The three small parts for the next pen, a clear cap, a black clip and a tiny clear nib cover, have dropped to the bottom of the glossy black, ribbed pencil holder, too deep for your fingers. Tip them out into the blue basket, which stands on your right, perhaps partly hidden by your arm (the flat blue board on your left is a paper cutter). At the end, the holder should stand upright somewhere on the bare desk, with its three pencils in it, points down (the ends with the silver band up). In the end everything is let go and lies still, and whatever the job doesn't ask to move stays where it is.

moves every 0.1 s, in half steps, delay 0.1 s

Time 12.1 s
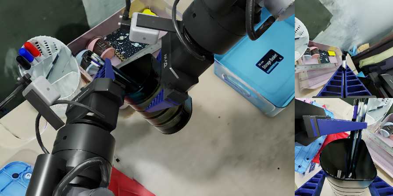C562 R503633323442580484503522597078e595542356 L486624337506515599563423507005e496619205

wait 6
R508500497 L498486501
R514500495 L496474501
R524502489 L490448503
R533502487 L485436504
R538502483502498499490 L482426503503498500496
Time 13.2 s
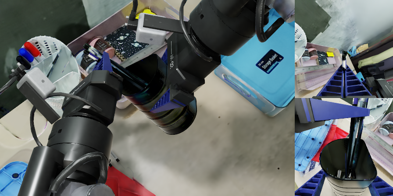C562 R507633323442580484503522598078e598542356 L484616338507515599563422508005e494618206

R535502483 L484434502
R526502488 L488454501e476482506
R521502491 L491462502e475482504
R518502491 L493466501
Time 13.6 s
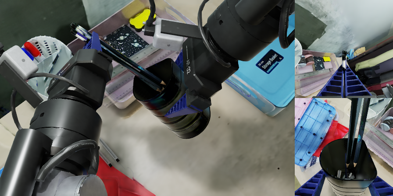C562 R512633321442580484502520598078e603541355 L482606338506515599562422508005e490615209

R520502490 L494464502
R517502492 L491472502
R511502494 L493480501
R509502495 L494484499
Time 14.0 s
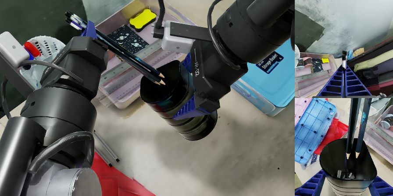C562 R515633320442580484502521598078e605541354 L481600339506514599563422508005e488613210

R511502494 L494484499
R509502493 L494484499
R508502494 L494486499
R509502495 L494486499
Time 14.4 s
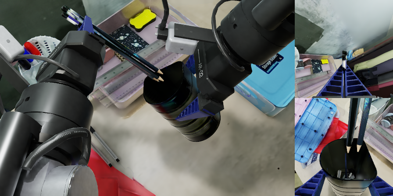C562 R516633319442580484502521598078e606541354 L480598339506514599563422508005e487612211

R509500495 L494484499
R506500495 L497488500
R504502495 L499494498e491494495
R502502496 Le492494493
